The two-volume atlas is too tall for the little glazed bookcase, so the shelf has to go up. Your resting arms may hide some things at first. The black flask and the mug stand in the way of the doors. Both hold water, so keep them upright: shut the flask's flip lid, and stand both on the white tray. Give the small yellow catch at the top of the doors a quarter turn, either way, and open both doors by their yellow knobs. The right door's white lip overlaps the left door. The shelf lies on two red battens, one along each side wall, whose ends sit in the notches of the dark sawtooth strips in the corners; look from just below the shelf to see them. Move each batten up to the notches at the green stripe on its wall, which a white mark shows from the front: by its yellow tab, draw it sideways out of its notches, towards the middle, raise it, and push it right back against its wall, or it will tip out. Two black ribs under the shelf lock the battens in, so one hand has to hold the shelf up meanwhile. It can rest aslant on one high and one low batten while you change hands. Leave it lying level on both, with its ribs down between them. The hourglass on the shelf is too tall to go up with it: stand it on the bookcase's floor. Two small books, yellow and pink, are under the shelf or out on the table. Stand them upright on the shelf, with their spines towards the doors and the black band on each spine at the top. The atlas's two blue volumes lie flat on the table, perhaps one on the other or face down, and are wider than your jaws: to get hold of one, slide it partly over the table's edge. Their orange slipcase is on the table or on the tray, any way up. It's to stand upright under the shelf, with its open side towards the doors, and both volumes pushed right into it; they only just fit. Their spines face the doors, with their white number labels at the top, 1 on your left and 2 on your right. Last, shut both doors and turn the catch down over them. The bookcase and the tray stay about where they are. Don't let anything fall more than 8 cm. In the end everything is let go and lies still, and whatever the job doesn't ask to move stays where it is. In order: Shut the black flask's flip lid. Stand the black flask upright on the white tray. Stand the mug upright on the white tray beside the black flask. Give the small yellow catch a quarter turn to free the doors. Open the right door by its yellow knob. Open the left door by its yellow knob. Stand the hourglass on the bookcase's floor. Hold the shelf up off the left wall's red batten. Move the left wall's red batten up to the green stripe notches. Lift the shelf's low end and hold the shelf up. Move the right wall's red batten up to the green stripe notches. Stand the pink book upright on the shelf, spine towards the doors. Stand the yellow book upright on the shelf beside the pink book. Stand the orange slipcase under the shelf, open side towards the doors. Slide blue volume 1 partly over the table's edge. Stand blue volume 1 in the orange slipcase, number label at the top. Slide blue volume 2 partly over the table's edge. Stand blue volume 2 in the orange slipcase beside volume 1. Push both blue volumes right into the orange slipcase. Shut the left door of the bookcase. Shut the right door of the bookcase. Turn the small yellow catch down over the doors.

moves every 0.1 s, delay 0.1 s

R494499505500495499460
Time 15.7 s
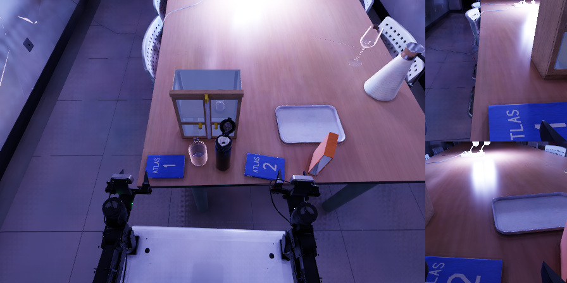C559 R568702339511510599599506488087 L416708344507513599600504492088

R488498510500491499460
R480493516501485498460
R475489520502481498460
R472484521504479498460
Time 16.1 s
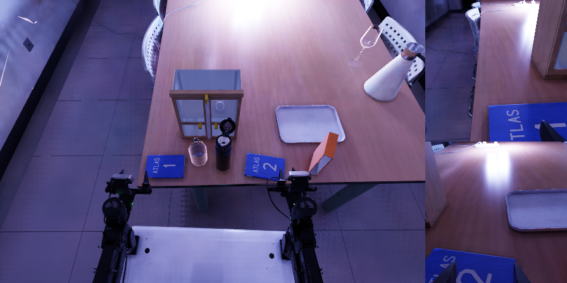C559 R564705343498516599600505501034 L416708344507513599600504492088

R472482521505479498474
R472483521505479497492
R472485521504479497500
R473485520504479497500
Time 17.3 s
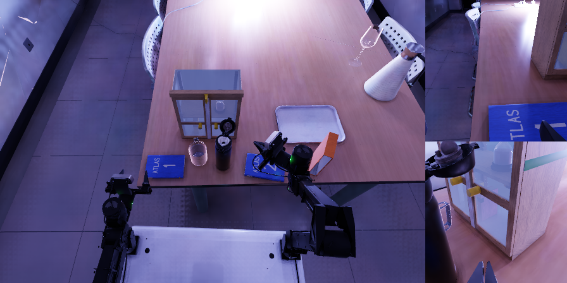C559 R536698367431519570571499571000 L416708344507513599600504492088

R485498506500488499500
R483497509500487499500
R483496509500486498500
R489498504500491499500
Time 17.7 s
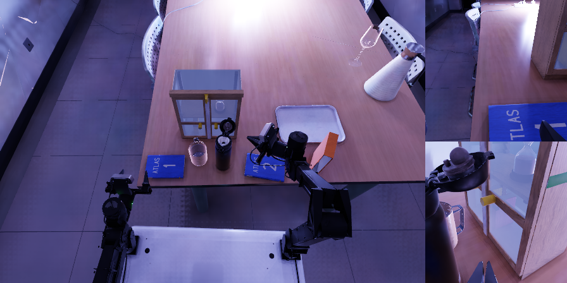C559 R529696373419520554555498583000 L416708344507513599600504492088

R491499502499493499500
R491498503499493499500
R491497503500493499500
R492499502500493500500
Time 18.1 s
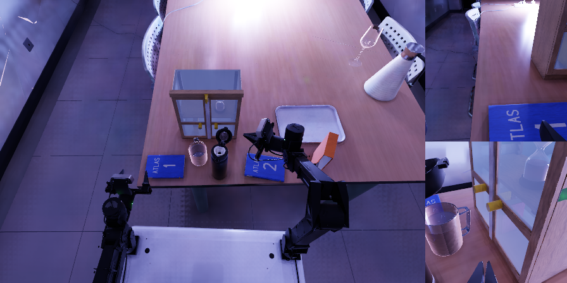C559 R526696375414522547548498588000 L416708344507513599600504492088

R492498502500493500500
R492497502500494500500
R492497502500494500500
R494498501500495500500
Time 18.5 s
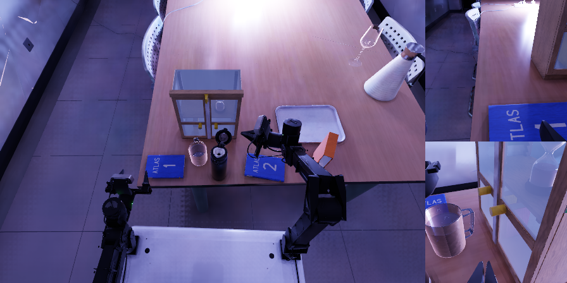C559 R524695377412523541542498591000 L416708344507513599600504492088

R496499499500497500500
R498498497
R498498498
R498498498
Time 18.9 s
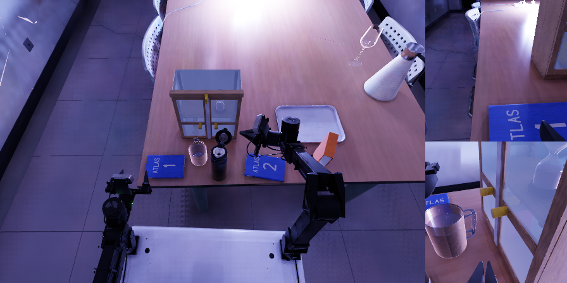C559 R523696378411523539539498592000 L416708344507513599600504492088

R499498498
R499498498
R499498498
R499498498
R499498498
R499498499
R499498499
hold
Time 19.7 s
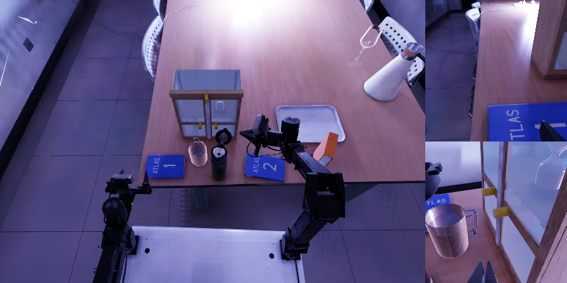C559 R522695377410523538539498592000 L416708344507513599600504492088

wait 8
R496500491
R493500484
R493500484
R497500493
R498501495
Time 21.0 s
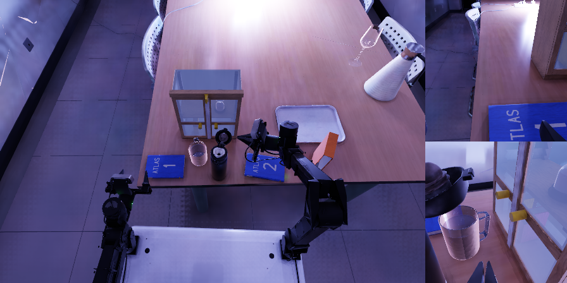C559 R520695372410522537537498593000 L416708344507513599600504492088

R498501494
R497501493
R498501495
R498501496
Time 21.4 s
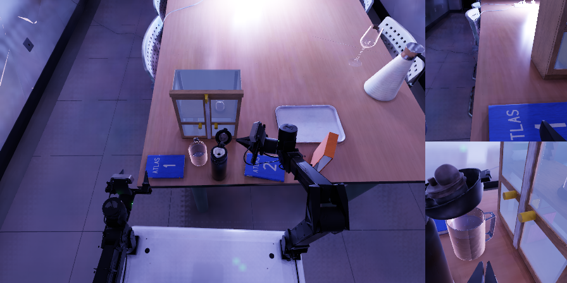C559 R518695369410522537537498593000 L416708344507513599600504492088

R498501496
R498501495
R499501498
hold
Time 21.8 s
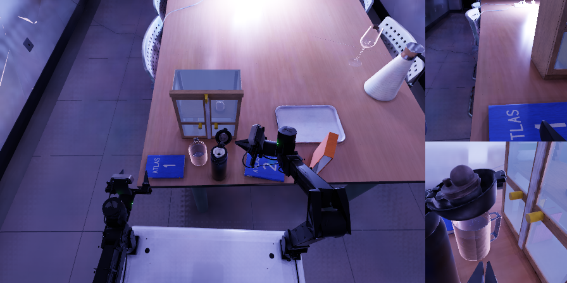C559 R517695366410522537537498593000 L416708344507513599600504492088

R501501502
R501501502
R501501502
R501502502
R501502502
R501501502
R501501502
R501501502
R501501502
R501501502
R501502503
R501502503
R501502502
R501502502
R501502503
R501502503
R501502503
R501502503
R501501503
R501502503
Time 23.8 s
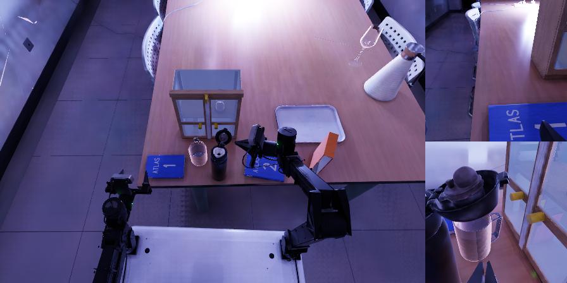C559 R517694365410522537537497593000 L416708344507513599600504492088

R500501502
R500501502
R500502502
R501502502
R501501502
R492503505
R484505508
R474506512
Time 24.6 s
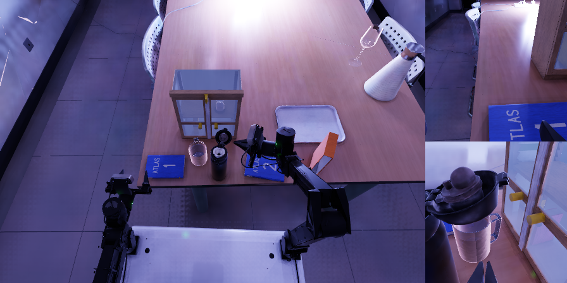C559 R515695366410523537537497593000 L416708344507513599600504492088

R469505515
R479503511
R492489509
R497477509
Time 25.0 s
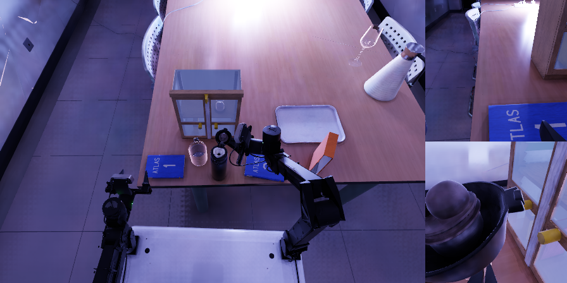C559 R505696370410523536537498593000 L416708344507513599600504492088

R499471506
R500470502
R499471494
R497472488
